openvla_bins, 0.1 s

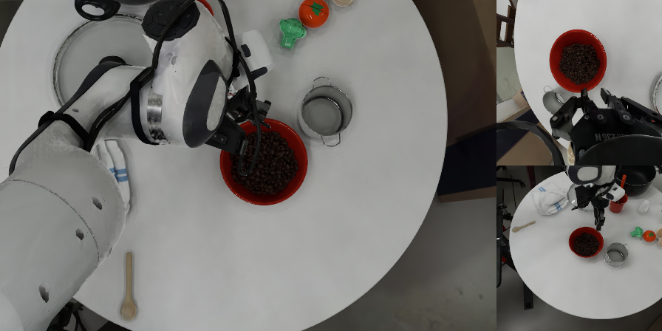R -4 -90 907, 26 26 93, -89 -32 33, 34. Camera 979, 1 -12 -99

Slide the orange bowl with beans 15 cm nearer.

123 130 128 127 131 128 103
